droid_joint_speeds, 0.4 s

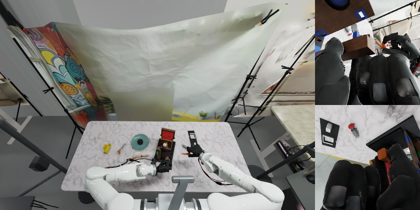R joints -20 -9 -9 -121 -14 15 1, 420 -204 199, -1 64 -77, -100 -3 -2, 15, tips 21 -138 206, 33 -144 183, 12 -122 113, 25 -126 115, 25 -115 98. L joints 28 -39 17 -114 138 5 5, 371 -26 171, 83 -21 -52, -21 -98 6, 32, tips -16 145 192, -5 178 196, -9 130 109, -4 127 98, 8 126 85. Camera -88 66 1320, 69 -1 -73, -1 -100 1

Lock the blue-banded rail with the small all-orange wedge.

[0.00, 0.00, 0.00, 0.00, 0.00, 0.00, 0.00, 1.00, 0.000, 0.000, 0.000, 0.000, 0.000, 0.000, 0.000, 0.000, 0.000, 0.000, 0.000, 0.000, 0.000, 0.000, 0.000, -0.05, -0.07, -0.02, 0.11, -0.02, 0.00, 0.08, 1.00, 0.000, 0.000, 0.000, 0.000, 0.000, 0.000, 0.000, 0.000, 0.000, 0.000, 0.000, 0.000, 0.000, 0.000, 0.000]
